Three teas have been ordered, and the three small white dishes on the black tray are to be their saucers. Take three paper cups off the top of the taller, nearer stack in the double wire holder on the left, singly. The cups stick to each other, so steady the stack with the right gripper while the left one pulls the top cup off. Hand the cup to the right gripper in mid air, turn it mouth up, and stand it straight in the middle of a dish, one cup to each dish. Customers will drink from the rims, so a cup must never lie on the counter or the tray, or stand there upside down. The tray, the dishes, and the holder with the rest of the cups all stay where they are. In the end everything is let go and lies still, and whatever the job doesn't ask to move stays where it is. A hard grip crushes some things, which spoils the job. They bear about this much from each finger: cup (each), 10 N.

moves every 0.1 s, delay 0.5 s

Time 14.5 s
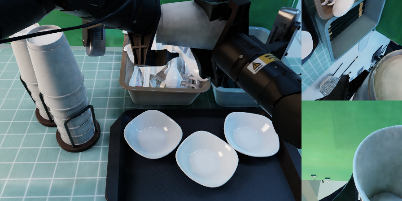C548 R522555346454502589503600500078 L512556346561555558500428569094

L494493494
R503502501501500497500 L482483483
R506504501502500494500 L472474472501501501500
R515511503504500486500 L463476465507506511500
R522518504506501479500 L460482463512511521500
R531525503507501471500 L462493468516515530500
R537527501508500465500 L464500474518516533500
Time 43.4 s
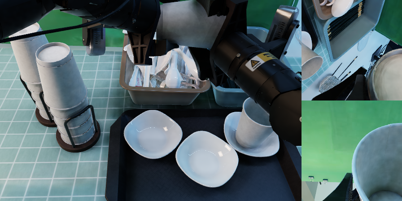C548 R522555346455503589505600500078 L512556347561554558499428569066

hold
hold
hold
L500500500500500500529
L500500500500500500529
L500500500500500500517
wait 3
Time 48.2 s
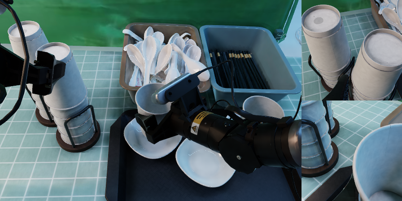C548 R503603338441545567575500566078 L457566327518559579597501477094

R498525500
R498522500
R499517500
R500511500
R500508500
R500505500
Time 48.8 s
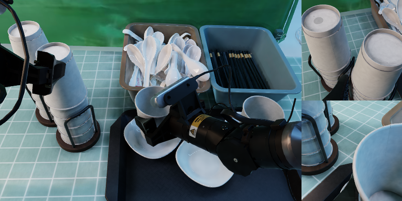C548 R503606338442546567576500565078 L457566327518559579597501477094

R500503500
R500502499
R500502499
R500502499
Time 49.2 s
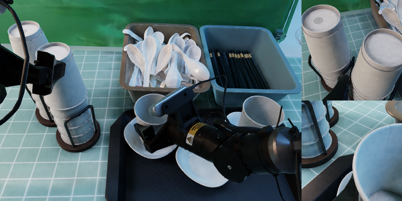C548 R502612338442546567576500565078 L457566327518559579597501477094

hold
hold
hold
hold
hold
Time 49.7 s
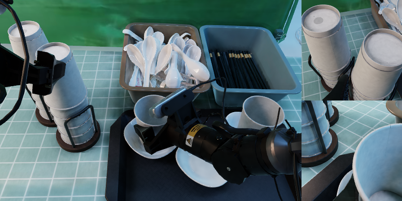C548 R502612338442546567576501565078 L457566327518559579597501477094

R501501500499500500523
R501501500500500500523
R500501500500500500513
hold
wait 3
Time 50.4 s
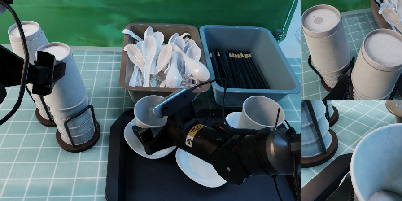C548 R502613338442546567576501565093 L457566327518559579597501477094

hold
R504488496
R508478492
R514460484502500501500
R519446479503500502500
R512447480505499504500
R503454484506499505500
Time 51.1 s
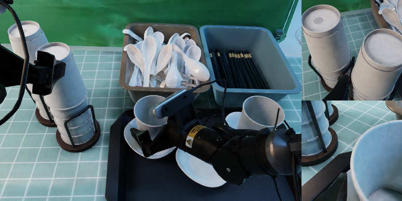C548 R503613338442546567576502565099 L457566327518559579597501477094

R480463490508500508500
R462466494510500510500
R441471497512503512500
R428477499513506513500
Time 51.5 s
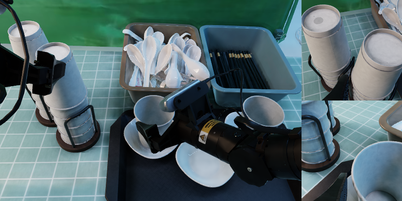C548 R507598333440541569576502565099 L457566327518559579597501477094

R431495494512510510500
R440508490510512506500
R455524488508512503500
R466533488506511501500
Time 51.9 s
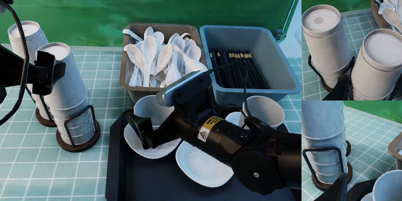C548 R499589330437531571575503566099 L457566327518559579597501477094

R479537492504507501500
R488536496503504501500
R493528499
R495521500
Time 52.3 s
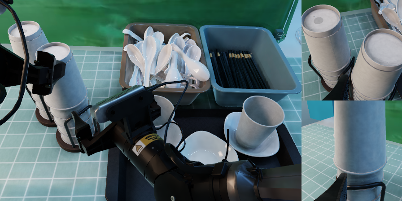C548 R476589327441516579580503559099 L457566327518559579597501477094

R495508500
R495500500
R495495500
R495494500
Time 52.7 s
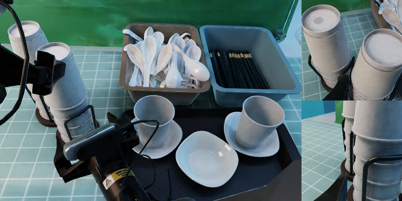C548 R470603323447513584585499553099 L457566327518559579597501477094

R495495499
R495495499
R496496499
R498498499
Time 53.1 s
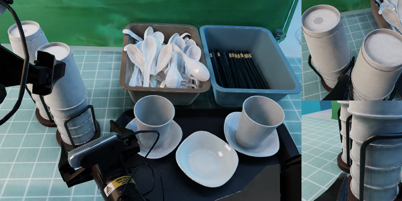C548 R470608324449513585586500552099 L457566327518559579597501477094

hold
hold
hold
hold
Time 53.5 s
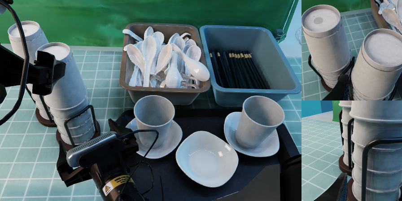C548 R469607324448511585585500552099 L457566327518559579597501477094

R495500510500498500500 L503506508
R490501519500496501500 L505512517499501499500
R481502532500492501500 L508521530
R478505542500490500500 L510528538
R478507539500489498500 L509527537
R480507531499489498500 L508523531
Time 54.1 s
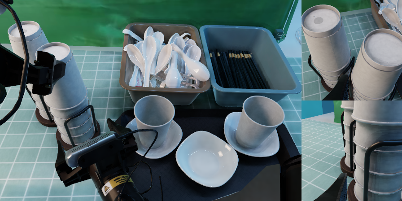C548 R468607323447511584585501553099 L457565327518559579597501477094

R485507520499491497500 L506516521
R490505513499494498500 L504511515
R496505508499497498500 L503506509
R499504505 L503503505
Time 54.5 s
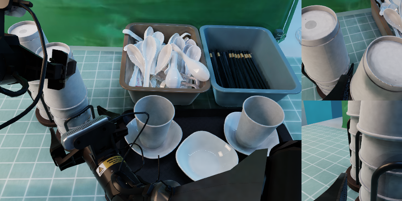C548 R461607334439508579579502561099 L459573337519560578597500477094

R501503504 L502502504
R502503504 L502502503
R502503504 L502502503
R503503504 L502501503
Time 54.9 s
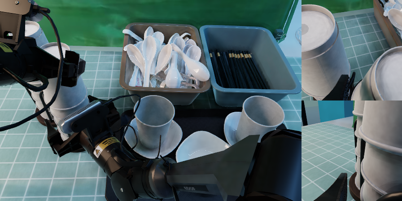C548 R457608339433508573574501568099 L460577342519560578597500477094

R502502503 L502501503
R502501502 L502500502
L501499501
L501498500
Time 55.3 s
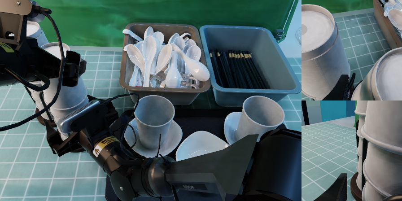C548 R456608339432509573573501568099 L460577342519560578597500477094

hold
R500499500500500500477 L501499500501500500470
R500499500500500500477 L500500500500500500470
R500499500500500500487 L500500500500500500482
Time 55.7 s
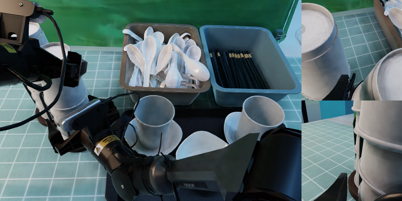C548 R457609340433510573574501568099 L461578343519560578597500477094

hold
hold
hold
hold
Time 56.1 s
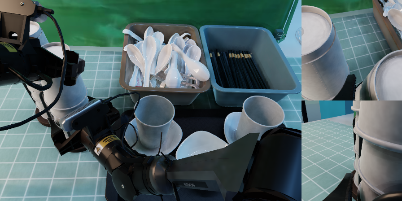C548 R457609340433510573574501568084 L461577343519560578597500476074

hold
hold
hold
L499500500500500500505
L499500500500500500505
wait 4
L500500499500500500494
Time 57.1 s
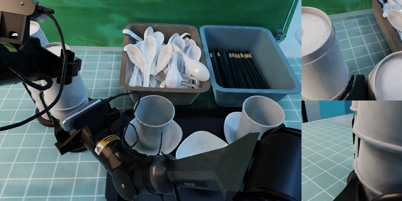C548 R457609340433510573574501567078 L461577343519560578597500476070

L500501499500500500494
L500500500
hold
hold
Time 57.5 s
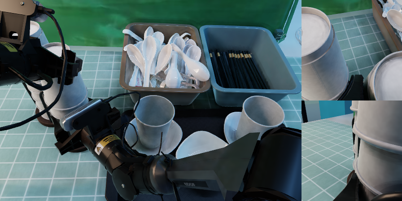C548 R457609340433510573574501567078 L461577343519560578597500476070

hold
hold
hold
hold
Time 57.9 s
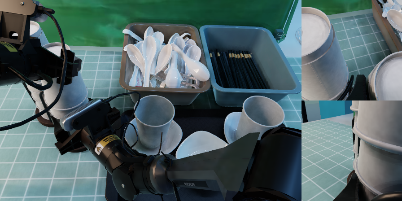C548 R457609340433510573574501567078 L461577343519560578597500476066

hold
L500497500
L500494500
L501484501
L501475502
L500461501
L500452500
R500500500500500500523 L499442497
R500500500500500500523 L497436494
R504500495500502500513 L500445494499498498500
R508500491500504501500 L503457494497497495500
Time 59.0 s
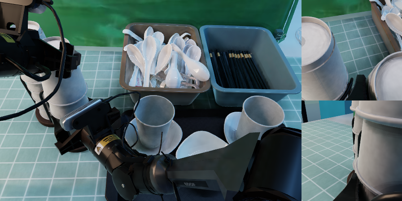C548 R457609340433510573574501567078 L462571344520560578597499476066

R513498486500506500500 L511475497493494488500
R515494482500507500500 L519487500490493483500
R522479469498510498500 L526497501487490478500
R528465456496513497500 L529501501485489476500
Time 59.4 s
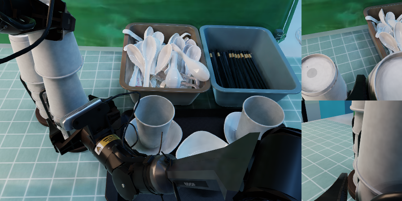C548 R457609340433511573574501567099 L462554344520559578597499475066

R533459459493512500500 L532504500484488474500
R536460468490511504500 L533505500484488474500
R543461485486510513500 L534507500484488473500
R550462496482510520500 L535508500484488473500
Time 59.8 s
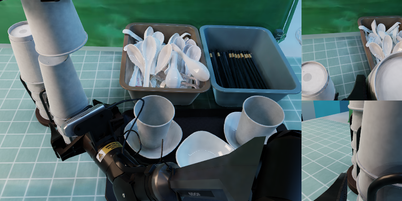C548 R461608335437512576577501564099 L465544344523560577597485482066

R552464503480509527500 L536509499484488473500
R553465509479509532500 L537509499484488474500
R553468512480508534500 L537510500485488474500
R553471512481508534500 L537510501486488473500
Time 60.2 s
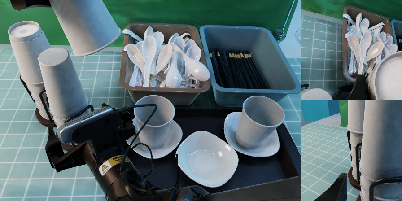C548 R470592323445517582584508554099 L475544345530564571590457500066

R552473510483507534500 L537509502486488473500
R551474508484507534500 L537511502486488473500
R551476505484506534500 L535514501485488474500
R552477502485506535500 L534515501485488474500
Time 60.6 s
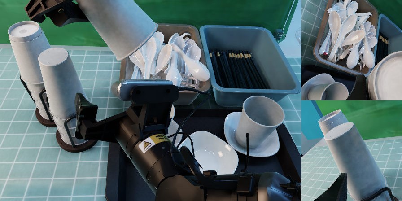C548 R486577324449518584580544540099 L486547345539566564573435521066

R552481499485505535500 L533515500484487474500
R552483496486505535500 L532514500484487474500
R545488495487504530500 L527513500485489478500
R538492494489503525500 L523511500487491481500
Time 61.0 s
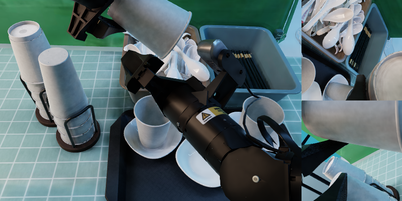C548 R504566328451514586558579521099 L497549346549562561548422541066

R527497495492502517500 L517508499491493487500
R519501496494502512500 L513506499494495490500
R510504498497501506500 L508504499497497494500
R504505499 L505502500498499497500
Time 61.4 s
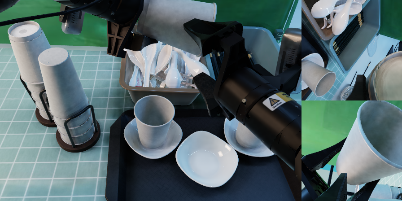C548 R524556328453507588517599501099 L507554346558557558514423562066

R501506500 L504502499
R501505500 L503501499
R501505500 L503501499
R501504501 L503501499
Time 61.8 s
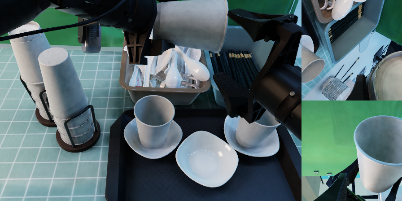C548 R531554327454505589498600493099 L511556347560555558501427568066

R501503501 L503501499
R501502501 L502500499
R501502501
hold
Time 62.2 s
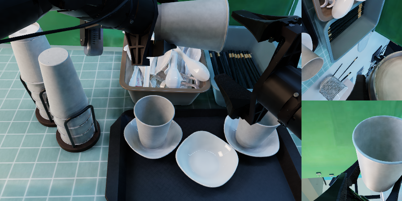C548 R531555326454505589498600493099 L511556347561555558500427569066

hold
hold
hold
R494500509500501498500
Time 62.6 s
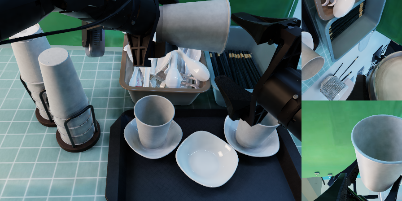C548 R531555326454506589499600493099 L512557346561555557500428569066

R489499519500502496500
R481498533500502496500
R478497543500502497500
R479500541
R481502534
R487502523
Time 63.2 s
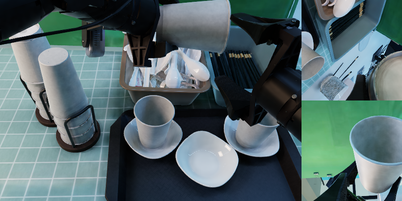C548 R530556328454507589501600493099 L512557346561555557500428569066

R490501515
R494500508
R495499504
R496499502
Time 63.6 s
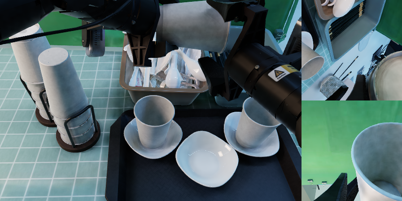C548 R525556341457508590503600493099 L512557346561555557500428569066

R497499502
R497499502
R497499502
R497500501
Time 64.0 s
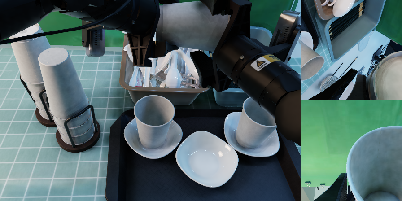C548 R523557344457508590503600493099 L512557346561555557500428569066

hold
hold
hold
hold
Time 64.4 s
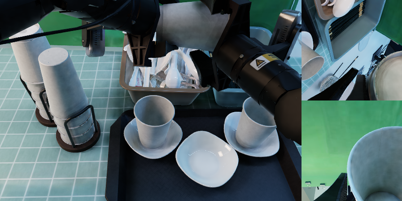C548 R523556345457508590503600493099 L512557346561555557500428569066

R500500500500500500477
R500500500500500500477
R500500500500500500487
hold
hold
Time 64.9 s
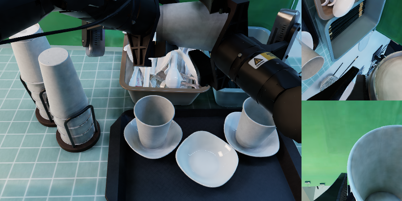C548 R522556345457508590503600492099 L512557346561555557500428569066

hold
hold
hold
hold
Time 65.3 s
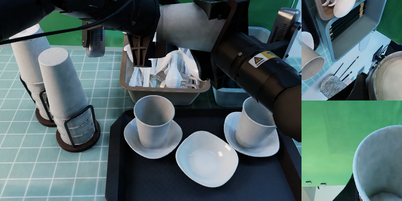C548 R522556345457508590503600493078 L512557346561555557500428569066

hold
L500499501501500500529
L500499501501500500529
L500500500500500500518
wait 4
L496497497
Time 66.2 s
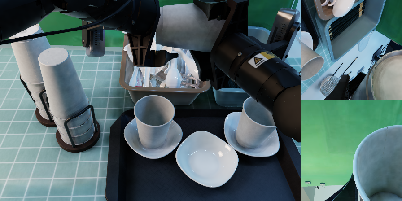C548 R522556345456508590503600492078 L512557347561555558500428569094

L493493494
R501502498501500497500 L481483484
R501505497502499494500 L470474474
R503513493504497485500 L464472468
R505517489507496477500 L465476465
R508524484509494468500 L473486471498501502500
R511527481511492463500 L479493477498501502500
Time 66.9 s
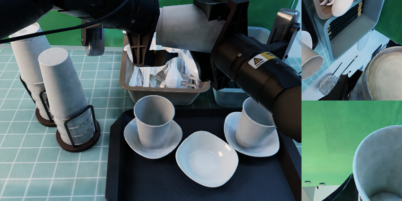C548 R522557345456509590503600492078 L511554345561554558500427568095

R512529478512490461500 L487501486497501502500
R512531477513489460500 L493505492497500502500
R513532476513488460500 L496507496497500502500
R513532476513487460500 L497507497
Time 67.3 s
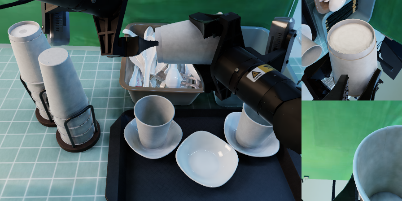C548 R523564342455515588525597497078 L500543335562552559498426567095

R513533476513486460500 L497507498
R513534476513485460500 L497506498
R512537478513485461500 L497505499
R510538481513485461500 L497503499
